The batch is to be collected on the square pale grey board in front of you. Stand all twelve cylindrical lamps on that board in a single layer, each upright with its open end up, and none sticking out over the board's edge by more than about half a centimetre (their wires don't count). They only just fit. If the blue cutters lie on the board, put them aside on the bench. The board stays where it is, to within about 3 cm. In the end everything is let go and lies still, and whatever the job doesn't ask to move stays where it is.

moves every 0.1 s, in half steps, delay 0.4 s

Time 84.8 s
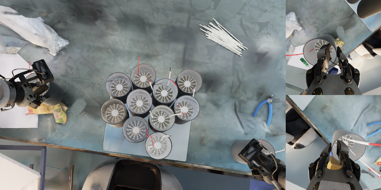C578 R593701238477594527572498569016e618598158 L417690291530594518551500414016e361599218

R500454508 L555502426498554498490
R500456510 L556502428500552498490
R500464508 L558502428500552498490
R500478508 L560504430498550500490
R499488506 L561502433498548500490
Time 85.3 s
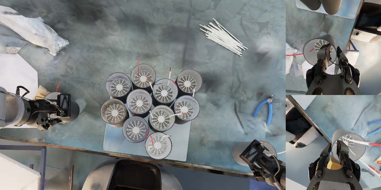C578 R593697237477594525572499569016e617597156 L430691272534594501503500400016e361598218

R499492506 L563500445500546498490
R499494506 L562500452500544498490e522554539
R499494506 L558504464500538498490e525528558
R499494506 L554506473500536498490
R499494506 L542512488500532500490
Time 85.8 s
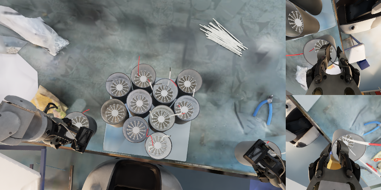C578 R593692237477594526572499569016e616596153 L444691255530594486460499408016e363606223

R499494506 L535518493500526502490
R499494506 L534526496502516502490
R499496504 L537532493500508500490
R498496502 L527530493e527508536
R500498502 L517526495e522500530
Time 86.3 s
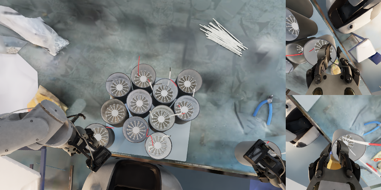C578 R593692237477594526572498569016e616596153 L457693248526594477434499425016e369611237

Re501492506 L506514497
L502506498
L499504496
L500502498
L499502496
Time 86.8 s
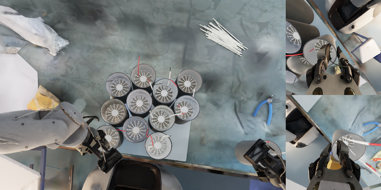C578 R593691238477594527572498569016e616596153 L464698247525594476430500429016e375613245

L499502496
L499502496
L501502496
R490498500500490500490 L509506492496500501490
R482494499500478500490 L519510490494500499490
R456490504500466500490 L513512493
R437488510500458500490 L503510495
R409490513500450500490 L499506496498500502507e507482515
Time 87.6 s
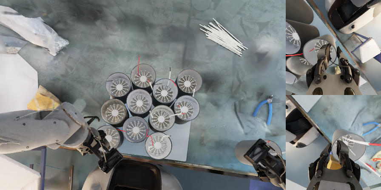C578 R593691238477594526571498570016e616595154 L465699247524594475430499429016e376613246

R397492516502448500490 L499504496e509478517
R385494516502446502490 L499504496500502500515
R387498515500446502490 L499504496500500500515
R387498515500448502490 L497490496498500502510
R383496516502450502490 L495478497e501472508
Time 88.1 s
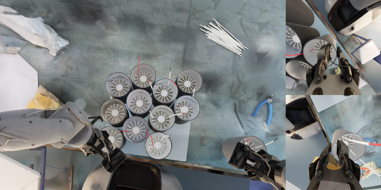C578 R579690240470594517545498589016e619599162 L467700246525593473430498428016e378613249

R390504519502456502490 L496450501500500500500e494458501
R399514523500462502490 L496428501500496500500
R425528522500476500490e475566582 L492430510502486502511
R441536521500488502490e474560558 L487440519502478500511
R461534509 L478452533502470500507
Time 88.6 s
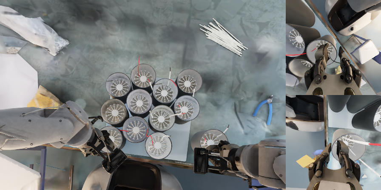C578 R552690244466594503504498600016e622612183 L467696246525593473430498428030e378609250

R476524504 L472460544502464500500
R490512500 L460472558500458500500
R496504499 L454480568500454500500
L447490575500450500500
L447496575500448498500
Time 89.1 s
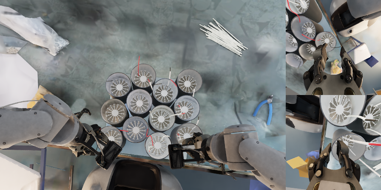C578 R537696249465594499490498600016e617624200 L464681250530593478445498417040e372600243

L445502576500446500500
L447504573500446500500
L447504573500446500500
L446504571500446498500
L449504565500448498500
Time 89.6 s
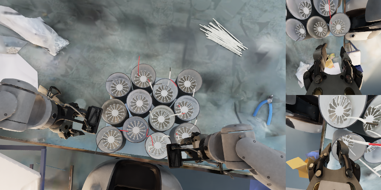C578 R537697249465593498490498600016e617625201 L453677268539592493485498401040e365598230

L454506560500448500500
L460508548500452500500
Re501490508 L465508539500456500500
Re501488508 L473506530500460500500
L478506525498464498500
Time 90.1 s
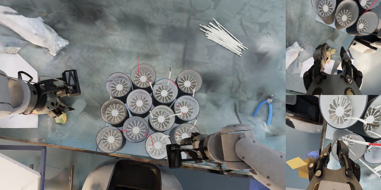C578 R536697249465593498490498599016e617624201 L441677286539591513533499406040e362597224

L486506513498472498500
L489506508500476500500
L496506499498488500500
L499508494
L499508494
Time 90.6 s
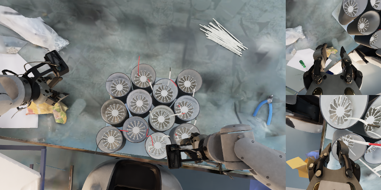C578 R536697249465594498490498599016e617623202 L434677296533590527565499424040e362597222

L497506494
L497506496
L497506496
L497506496
L497506496
L497506496
L499506496
L499504496
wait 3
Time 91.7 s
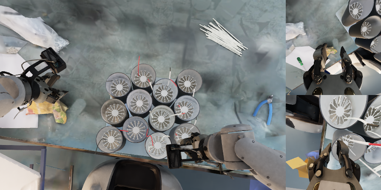C578 R536697249465594498490498599016e617623202 L433677297531590529571499429040e362597222

R493506503
R485510505
R486512501
R493512497
R500508498498500498507
R498504498
R497502496500498500514
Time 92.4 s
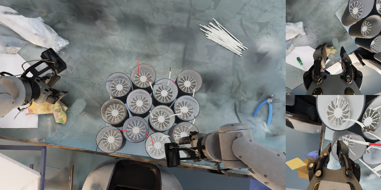C578 R535698250465594499490497599016e617624203 L433678296531591529571499429040e362598222

R498500498500498500514
R500488498500500500510
R502478498
R504450497
R504426499500504498500
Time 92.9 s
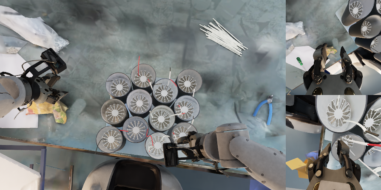C578 R534699250465594499490498599024e616624204 L433678296531591529571499429040e362598222

R514424510502516500511
R523434516502524500511
R547450522500532500507
R561458529500538502500
R581476540500546502500
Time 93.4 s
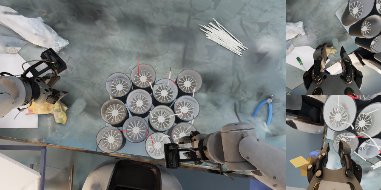C578 R534688249464593499493499600032e618620202 L433678296531591529571499429040e362598222

R592486544500550502500
R600498544500554502500
R600502544500554502500
R597504541500554502500
R591504538500554502500
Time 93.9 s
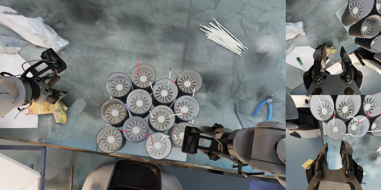C578 R547677256463592511525498597040e621613192 L433678296531591529571499429040e362598222

R579506532498550502500
R570506527498548502500
R555506520500544502500
R543506514500540502500
R527508505498532502500
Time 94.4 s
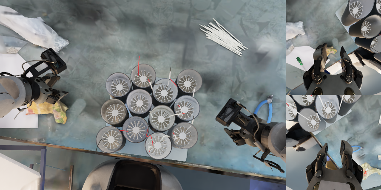C578 R570676267471591529566497575040e622608180 L433678296531591529571499429040e362598222

R518508501498526500500
R507508497498514500500
R499506494
R499506492
R499506492
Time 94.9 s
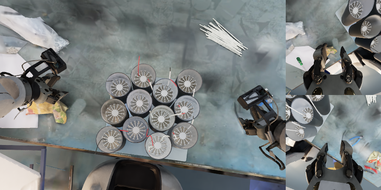C578 R582676272482590540589497546040e622607177 L433678296531591529571499429040e362598222

R499506494
R499508494
R499508494
R499506494
R499506494
R499506494
R499506494
R499506494
R499506496
R499504496
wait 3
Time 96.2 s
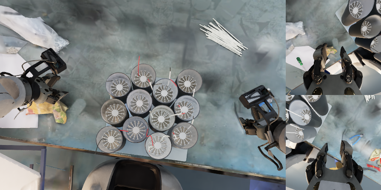C578 R582676272483590540590498543040e622607177 L433678296531591529571499429040e362598222

hold
hold
hold
hold
hold
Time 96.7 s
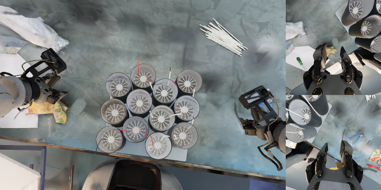C578 R582676271483590540590498543040e622607177 L433678296531591529571499429040e362598222

hold
hold
hold
hold
hold
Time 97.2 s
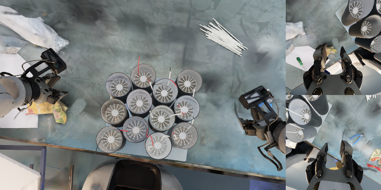C578 R582676271483590540590498543040e622607177 L433678296531591529571499429040e362598222

done
